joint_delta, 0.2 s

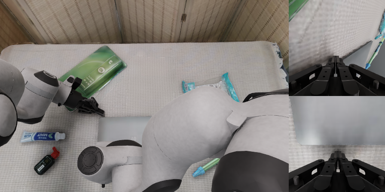R joints -5 28 56 -149 -52 153 50, 192 106 21, -5 -2 -100, 4 -100 1, 1. L joints 10 31 1 -126 -52 116 6, 448 190 24, -20 -75 -63, 12 -66 74, 1. Camera 152 -39 863, 41 4 -91, 2 -100 -3

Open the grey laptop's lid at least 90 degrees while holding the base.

R503502499512500497499499 L503497498497491502508499
